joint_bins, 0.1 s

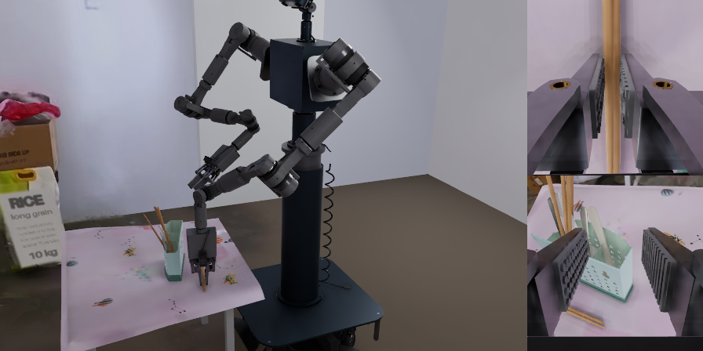R joints -54 92 -3 -112 -28 103 104, 387 -117 271, 81 20 -55, 18 -98 -10, 36. L joints 39 101 -14 -43 -62 54 -139, 433 129 18, -3 -9 -100, 97 -23 -1, 10. Torso joints 47. Base. Head 0 60. Camera 827 1645 967, -35 -87 -34, -93 38 0

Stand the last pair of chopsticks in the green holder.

128 128 128 128 128 128 128 121 126 124 127 117 132 132 122 0 128 128 128 128 128 128
